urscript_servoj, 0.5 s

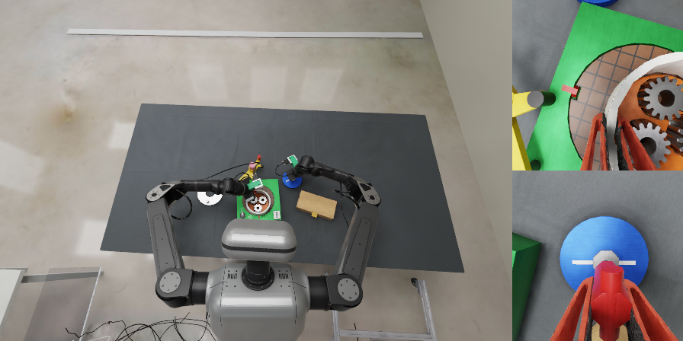R joints 26 149 -85 -22 -77 44, 505 -178 76, 18 6 -98, 41 -91 2, 22. L joints -21 153 -63 34 61 -24, 411 30 97, 20 -46 -87, -93 -37 -2, 8. Camera 78 5 1225, 37 1 -93, 3 -100 0
servoj([0.4551, 2.6013, -1.4763, -0.3868, -1.3368, 0.7608]) # right
rq_move(197) # right
servoj([-0.3699, 2.6667, -1.0988, 0.5902, 1.0712, -0.4254]) # left
rq_move(235) # left

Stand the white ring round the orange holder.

rq_move(254) # right
servoj([-0.3529, 2.6634, -1.1091, 0.5985, 1.0599, -0.4089]) # left
rq_move(255) # left
